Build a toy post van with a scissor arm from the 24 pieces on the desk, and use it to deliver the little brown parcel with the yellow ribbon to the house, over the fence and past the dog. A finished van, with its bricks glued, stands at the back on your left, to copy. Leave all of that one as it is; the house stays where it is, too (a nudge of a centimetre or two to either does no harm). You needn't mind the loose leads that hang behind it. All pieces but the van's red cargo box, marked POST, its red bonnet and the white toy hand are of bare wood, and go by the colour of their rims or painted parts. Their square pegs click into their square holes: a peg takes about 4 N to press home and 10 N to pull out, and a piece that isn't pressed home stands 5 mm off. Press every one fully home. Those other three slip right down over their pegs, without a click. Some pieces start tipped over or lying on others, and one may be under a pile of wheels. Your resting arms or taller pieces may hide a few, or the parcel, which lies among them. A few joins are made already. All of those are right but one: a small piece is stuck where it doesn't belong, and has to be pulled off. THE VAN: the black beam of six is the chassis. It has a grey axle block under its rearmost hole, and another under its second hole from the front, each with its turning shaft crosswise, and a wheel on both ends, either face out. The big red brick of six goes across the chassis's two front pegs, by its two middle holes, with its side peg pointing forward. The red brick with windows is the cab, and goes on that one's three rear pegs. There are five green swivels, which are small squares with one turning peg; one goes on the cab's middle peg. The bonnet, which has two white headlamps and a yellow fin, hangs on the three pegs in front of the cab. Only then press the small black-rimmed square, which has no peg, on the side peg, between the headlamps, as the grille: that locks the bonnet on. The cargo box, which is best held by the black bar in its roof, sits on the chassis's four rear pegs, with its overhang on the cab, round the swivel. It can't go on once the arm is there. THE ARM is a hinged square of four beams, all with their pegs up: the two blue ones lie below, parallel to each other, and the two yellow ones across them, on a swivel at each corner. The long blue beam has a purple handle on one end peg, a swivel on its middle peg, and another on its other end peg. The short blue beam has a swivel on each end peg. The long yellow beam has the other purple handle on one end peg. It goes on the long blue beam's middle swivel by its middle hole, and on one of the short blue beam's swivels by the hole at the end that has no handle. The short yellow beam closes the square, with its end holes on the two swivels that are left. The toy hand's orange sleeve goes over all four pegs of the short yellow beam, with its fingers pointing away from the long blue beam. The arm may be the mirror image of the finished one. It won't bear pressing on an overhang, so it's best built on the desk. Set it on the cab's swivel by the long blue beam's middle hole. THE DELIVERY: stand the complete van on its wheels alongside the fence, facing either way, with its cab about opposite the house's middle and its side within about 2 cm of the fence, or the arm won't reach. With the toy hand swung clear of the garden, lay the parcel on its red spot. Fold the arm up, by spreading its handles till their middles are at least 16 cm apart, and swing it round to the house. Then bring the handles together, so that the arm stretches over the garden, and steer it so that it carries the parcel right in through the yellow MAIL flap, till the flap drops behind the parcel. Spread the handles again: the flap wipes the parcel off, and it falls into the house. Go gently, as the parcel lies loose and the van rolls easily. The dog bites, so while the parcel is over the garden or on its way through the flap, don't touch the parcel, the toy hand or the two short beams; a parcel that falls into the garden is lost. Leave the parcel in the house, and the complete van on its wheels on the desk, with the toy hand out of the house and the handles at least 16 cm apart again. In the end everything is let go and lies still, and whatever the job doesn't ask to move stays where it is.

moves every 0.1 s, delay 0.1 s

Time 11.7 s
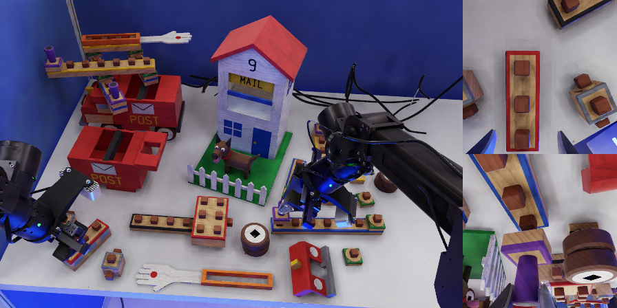C547 R529655363452587513475501403018 L436659345521593529584498446044

L499499505
L499499504
L499498504
L499498504
